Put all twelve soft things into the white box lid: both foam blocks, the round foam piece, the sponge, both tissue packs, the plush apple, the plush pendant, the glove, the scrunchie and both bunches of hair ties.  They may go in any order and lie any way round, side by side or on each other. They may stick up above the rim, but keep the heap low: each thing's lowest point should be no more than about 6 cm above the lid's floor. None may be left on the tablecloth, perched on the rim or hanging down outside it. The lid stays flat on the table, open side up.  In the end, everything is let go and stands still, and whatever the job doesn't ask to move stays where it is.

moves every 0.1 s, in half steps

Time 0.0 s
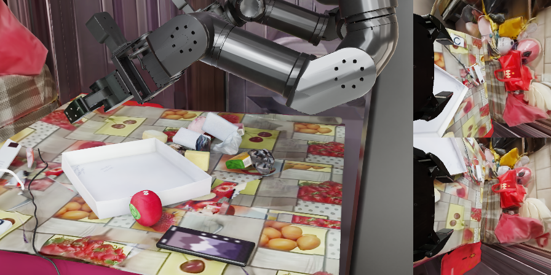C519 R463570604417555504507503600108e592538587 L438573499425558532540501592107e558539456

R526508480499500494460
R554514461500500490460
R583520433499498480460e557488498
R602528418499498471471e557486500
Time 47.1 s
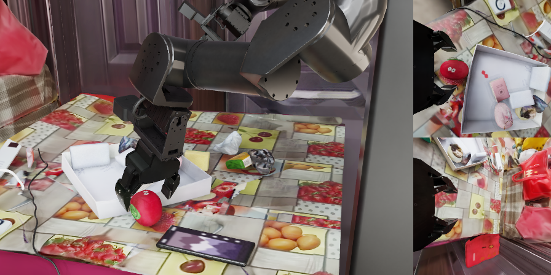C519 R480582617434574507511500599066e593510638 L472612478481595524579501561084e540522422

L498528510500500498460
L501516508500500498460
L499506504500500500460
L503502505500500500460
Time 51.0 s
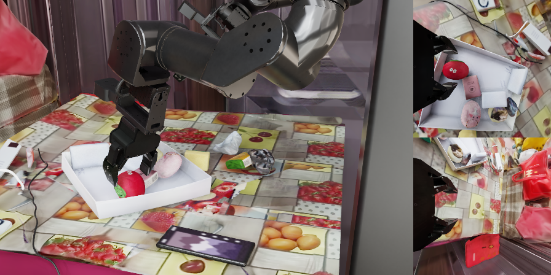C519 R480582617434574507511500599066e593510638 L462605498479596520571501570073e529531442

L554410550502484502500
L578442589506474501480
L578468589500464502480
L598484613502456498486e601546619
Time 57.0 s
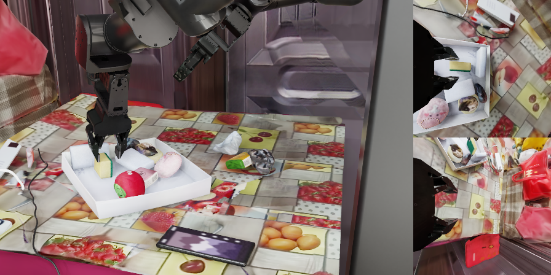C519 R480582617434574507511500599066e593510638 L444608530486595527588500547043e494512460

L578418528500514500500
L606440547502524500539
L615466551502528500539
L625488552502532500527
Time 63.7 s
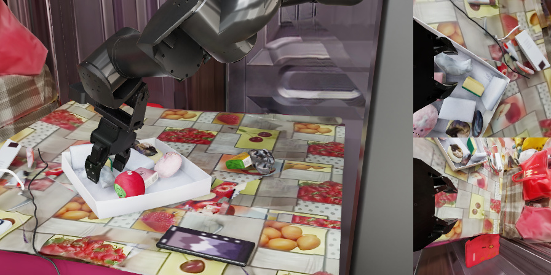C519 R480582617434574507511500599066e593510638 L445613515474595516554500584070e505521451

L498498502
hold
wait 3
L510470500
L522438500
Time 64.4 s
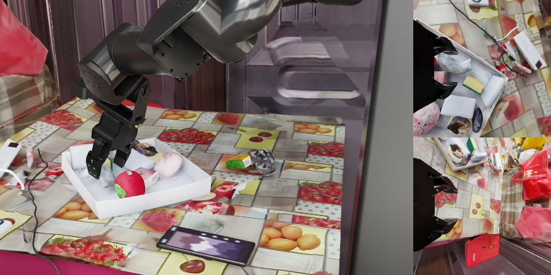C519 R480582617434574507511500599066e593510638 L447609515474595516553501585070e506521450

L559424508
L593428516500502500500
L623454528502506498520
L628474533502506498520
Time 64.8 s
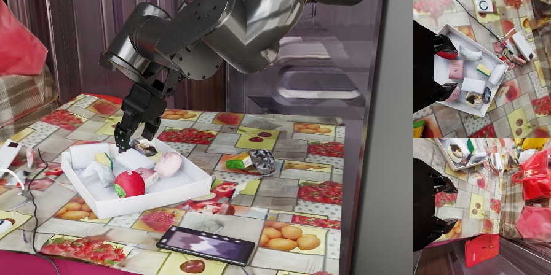C519 R480582617434574507511500599066e593510638 L461596518473595516554501584076e513523443

L638492536501506496514e576538493
L637500538500506498500e579540502
L641502541502508498500
L641504541502508498500
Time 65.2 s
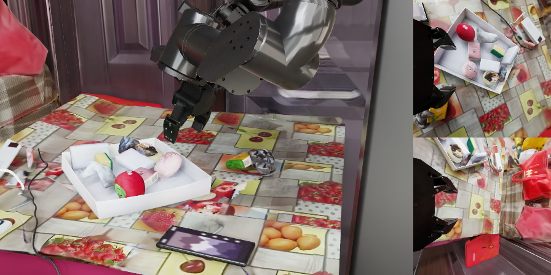C519 R480582617434574507511500599066e593510638 L490595526473595517558502582090e529531442

L643504541501508496500
L643502541501508496500
L641506541503506496500
L643510541503506496500e592520522
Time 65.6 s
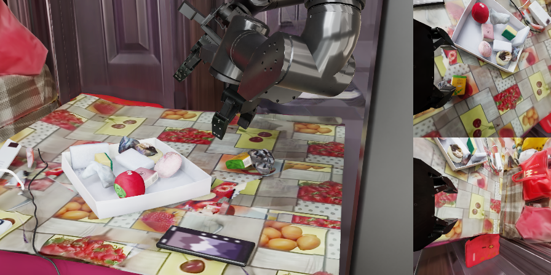C519 R480582617434574507511500599066e593510638 L516596534474595518561501579090e542535445

L632522535501506496500e589516524
L622530531501506496500
L582540518
L555546512
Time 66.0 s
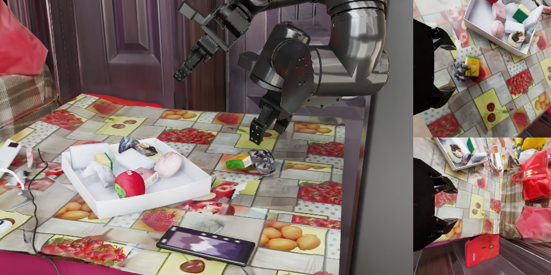C519 R480582617434574507511500599066e593510638 L535602540475595520563500578090e554537448

L522530502
L512510500
hold
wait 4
L500520502498510498500
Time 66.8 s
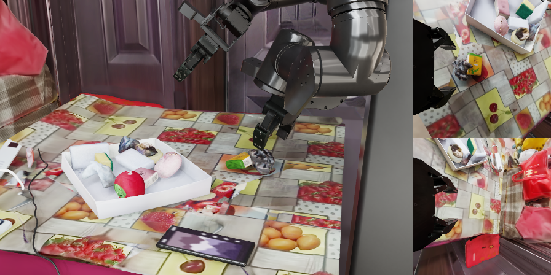C519 R480582617434574507511500599066e593510638 L538605540476595520564500577090e554537449

L497538506498518498500
L489542506500512502500
L486540508
L490538508
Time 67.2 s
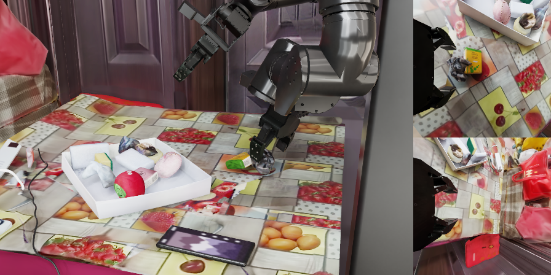C519 R480582617434574507511500599066e593510638 L536613542478595521569500572090e551538451

L488536508
L491524505500500502460
L493514503500500500460
L495506503500500500460
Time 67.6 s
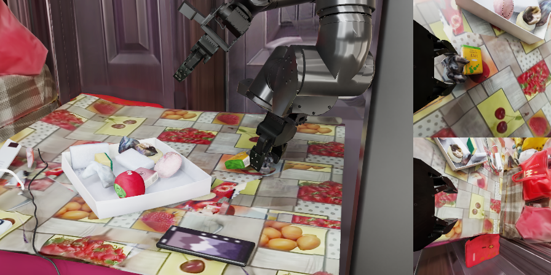C519 R480582617434574507511500599066e593510638 L535617542478595521569500572062e550538452

L496502501500500500460
L498502500500500502460
L496502499500500502460
L496502497500500500460
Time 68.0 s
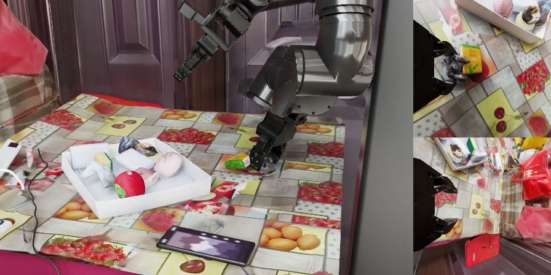C519 R480582617434574507511500599066e593510638 L535617543478595522569500572059e550538452

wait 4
L496466497
L493430495
L464406488502496500490
L438404471502494500490
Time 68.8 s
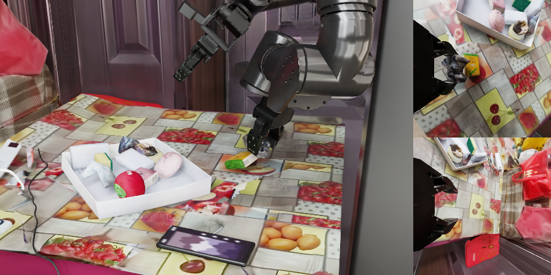C519 R480582617434574507511500599066e593510638 L531604540479596520568500573059e549537449

L397442450502488502490
L376478440502486502490e468484462
L364496430499486504490e464482463
L370494433502484502490
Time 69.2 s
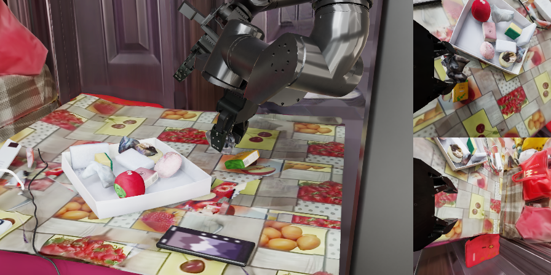C519 R480582617434574507511500599066e593510638 L512600530477595519563499578059e543535443

L370496429500484502490
L374496431499486504490
L394512445499490504490
L416528455500492502490
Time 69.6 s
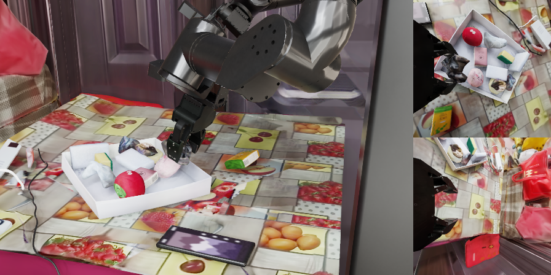C519 R480582617434574507511500599066e593510638 L486602516474595517555500584059e533530437

L450542473
L472546485
L494546497
L500544500
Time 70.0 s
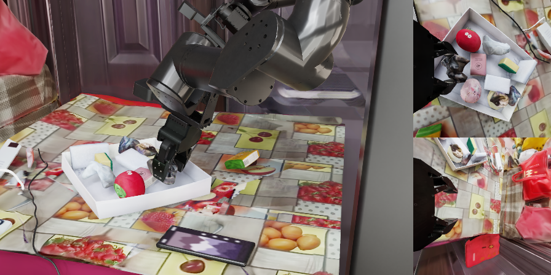C519 R480582617434574507511500599066e593510638 L480611512473595516553501585059e531529437

L501536504500500500523
L503530505500500500523
L503514507500502498519
L503504507500502498506
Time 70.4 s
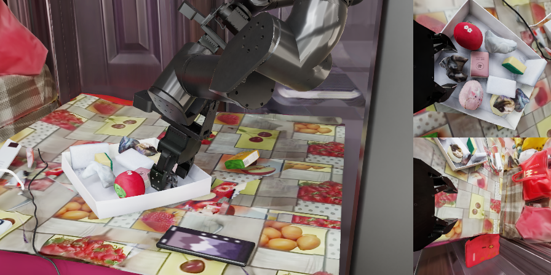C519 R480582617434574507511500599066e593510638 L480616511474595515553501585079e531530439

L501498508
L505498507
L505498507
L505498507
L503498505
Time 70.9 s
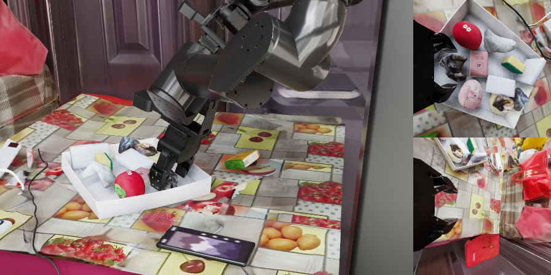C519 R480582617434574507511500599066e593510638 L480616512474595516553501585080e530530439

hold
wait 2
L512466502
L522432504
L548416525502504502500
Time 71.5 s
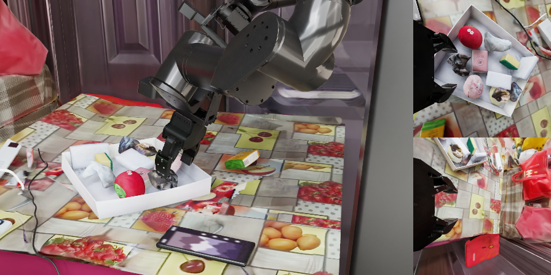C519 R480582617434574507511500599066e593510638 L484607514474595516554501584080e532530438

L575416546502506502500
L605442573502512498521
L611468586502516498521
L620496592502518498515
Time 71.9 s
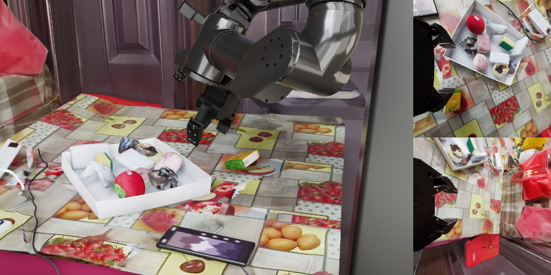C519 R480582617434574507511500599066e593510638 L503597528475595518561501579098e540534443

L620508592502518498500e558530563
L610528582500514498500e554524560
L597546570500512498500
L564558542498508498500
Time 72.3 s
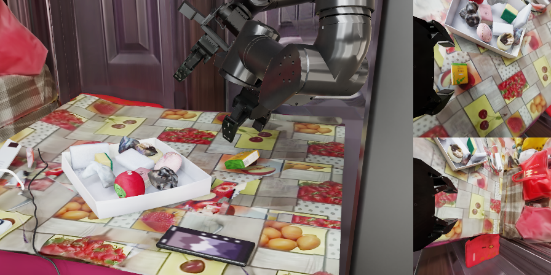C519 R480582617434574507511500599066e593510638 L521602542476595521568501573101e548538453

L537558521498506498500
L510536504
L500512500
L496500501
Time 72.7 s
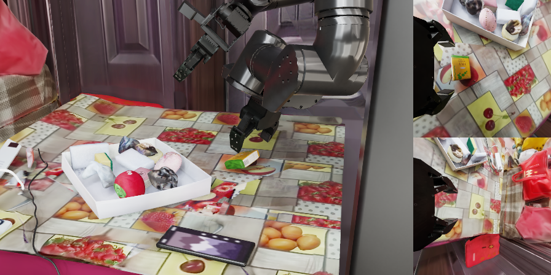C519 R480582617434574507511500599066e593510638 L526609545478595521570501571101e548539456

hold
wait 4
L491518505500490500500
L482536511500484500500
L486544508500490498500
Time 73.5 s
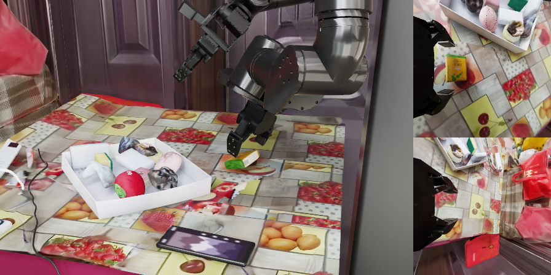C519 R480582617434574507511500599066e593510638 L523612546476595520566501576101e549539457

L491542505
L493528503498500500460
L499516504500500500460
L500506502500500500460
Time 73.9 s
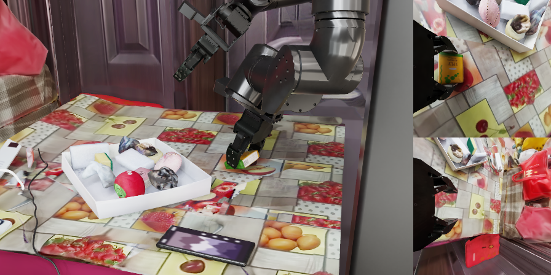C519 R480582617434574507511500599066e593510638 L522618547476595520564500577070e548539460

L500502498500500500460e488498498
L501502496498500500460e489498496
L501502496498500500460
L501502496500500500460
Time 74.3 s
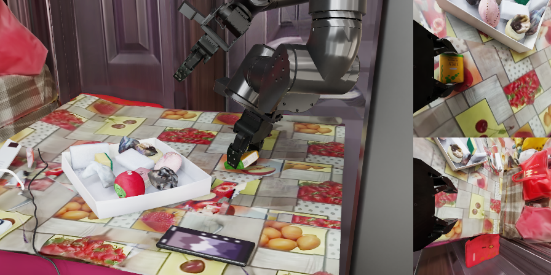C519 R480582617434574507511500599066e593510638 L522618547476595520564500577066e546539459

L501502496
hold
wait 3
L498468498
L494434499
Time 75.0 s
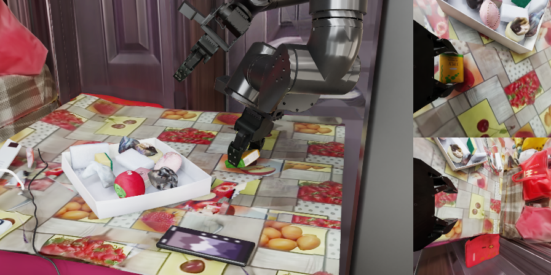C519 R480582617434574507511500599066e593510638 L522614546476595519564501577066e546539458

L459402501502498500490
L430390494502494500490
L388412489504490503490
L368436487506490503490
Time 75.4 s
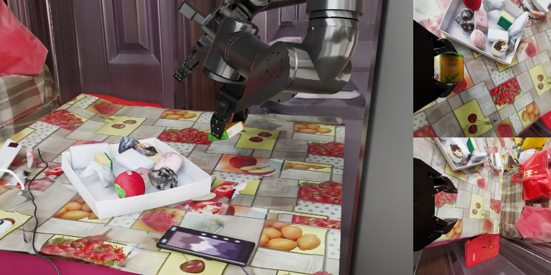C519 R480582617434574507511500599066e593510638 L509597544477596519562500578066e541538459

L354464479501488504490
L350482476499488504490
L356498475500490502490
L360502476502490502490
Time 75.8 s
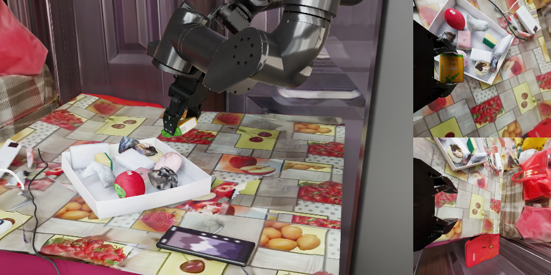C519 R480582617434574507511500599066e593510638 L482595539475595517556500583066e527535460

L380512477500492502490
L400518482500494502490e433470502
L429522490e449474501
L445524490
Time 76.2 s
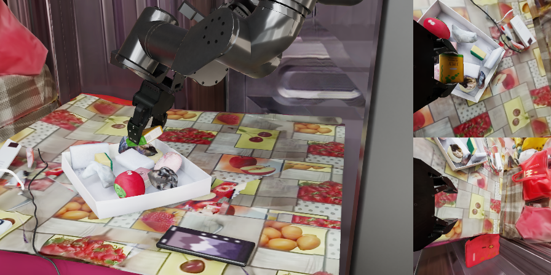C519 R480582617434574507511500599066e593510638 L464600536474595516554500584066e516531461

L466528496
L474532498
L486530500500500500525
L491526503500500500525
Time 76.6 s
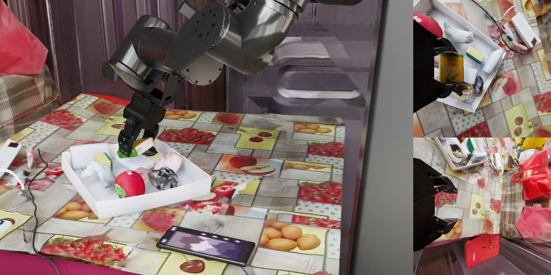C519 R480582617434574507511500599066e593510638 L460606534474595516553501585076e513529462

L497512506500500500522
L499500508502500500507
L499496508
L499496508
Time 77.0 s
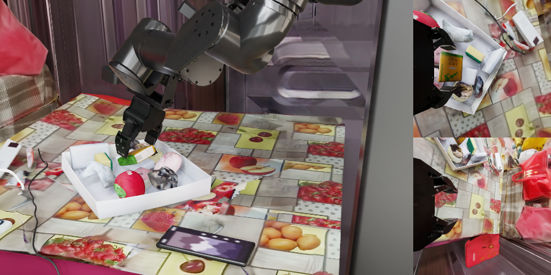C519 R480582617434574507511500599066e593510638 L459607535474595516553500585090e513529462

L499496506
L499496506
L499498504
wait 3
L503466494
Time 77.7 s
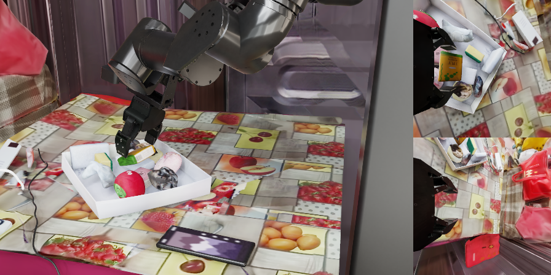C519 R480582616434574507511500599066e593510638 L460606535474595516553500585090e513529461

L506434489
L497406459505496509500
L493396434507492516500
L481416401510490522500
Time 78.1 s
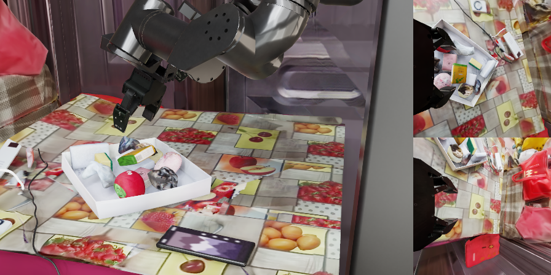C519 R480582616434574507511500599066e593510638 L459588526466592519551501586090e518528449

L471438385514488527500
L466470366513484529500
L466486368515486529500
L473500376510488522500
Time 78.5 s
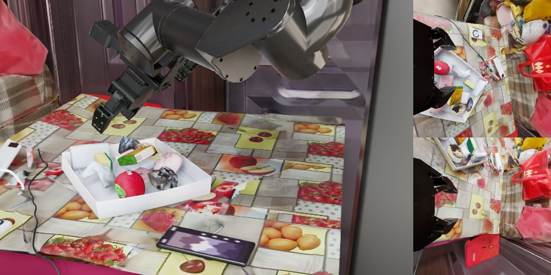C519 R480582616434574507511500599066e593510638 L450580502446580525542500591090e529521425

L476504384507490517500e562456425
L479506411506494513500e547470451
L486506429503494507500
L493506460
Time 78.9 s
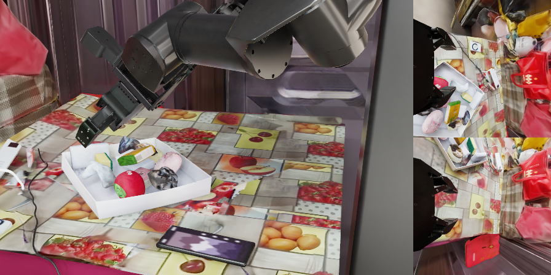C519 R480582616434574507511500599066e593510638 L446580488439574526539499592090e537515415

L497504481
L501502494
L501502494
L499502496
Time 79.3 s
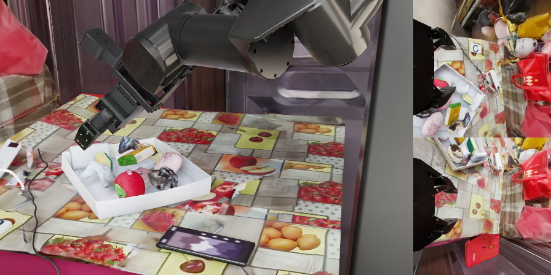C519 R480582616434574507511500599066e593510638 L446581485438574526538500593090e537514415

L499500496
hold
hold
hold
hold
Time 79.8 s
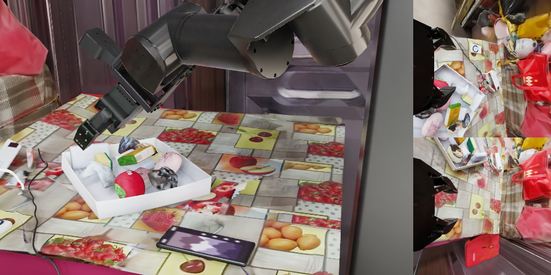C519 R480582616434574507511500599066e593510638 L446581485438574525538500593090e537514415

hold
hold
hold
hold
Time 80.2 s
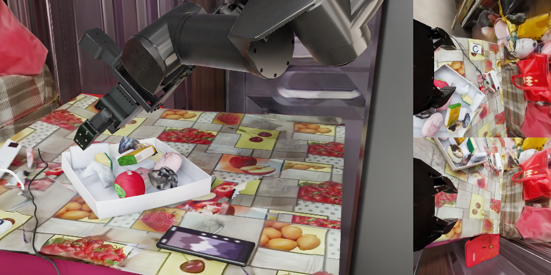C519 R480582616434574507511500599066e593510638 L446581485438574525538500593090e537514415

hold
hold
hold
hold
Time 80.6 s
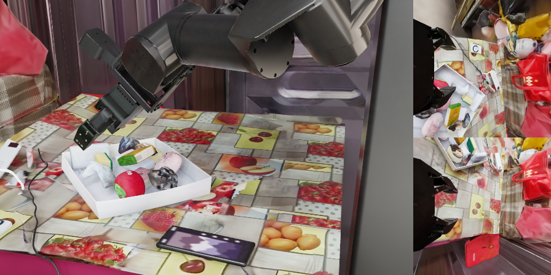C519 R480582616434574507511500599066e593510638 L446581485438574525538500593090e537514415

hold
hold
hold
hold
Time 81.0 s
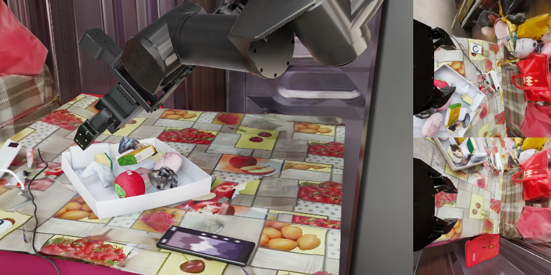C519 R480582616434574507511500599066e593510638 L446581485438574525538500593090e537514415

done
